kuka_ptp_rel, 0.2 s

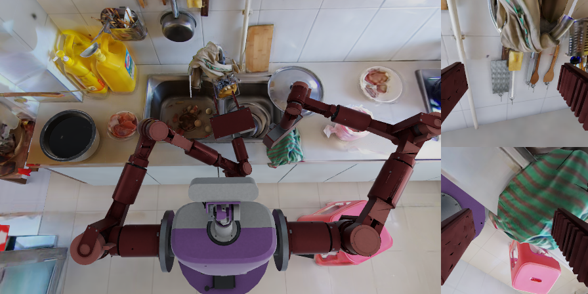R joints 23 56 1 -104 96 93 29, 399 -238 148, 0 0 -100, 64 -76 0, 59. L joints -31 111 34 -94 -28 120 46, 531 -11 300, 96 26 14, -25 97 -7, 69. Camera 12 2 1221, 32 0 -95, -2 -100 -1

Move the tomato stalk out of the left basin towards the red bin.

R: GRIP(58.0)
L: PTP_REL {A1 0.67, A2 -3.61, A3 -5.39, A4 -1.08, A5 -0.08, A6 4.91, A7 -0.61}
L: GRIP(56.5)
